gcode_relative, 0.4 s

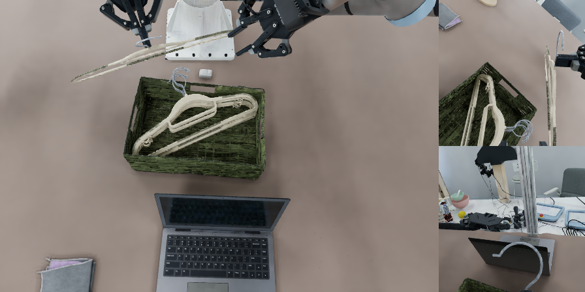R 420 -116 391, 79 29 -53, 26 -96 -14, 2. L 431 69 399, -8 -67 -74, -77 -43 47, 36. Camera 855 -11 824, -42 7 -91, 5 100 5

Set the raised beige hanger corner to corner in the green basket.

T1 G91 G1 X15.8 Y51.0 Z0.2 A-2.6 B-2.7 C5.9 S0.0
T2 G91 G1 X0.0 Y0.0 Z0.0 A0.0 B0.0 C0.0 S36.1
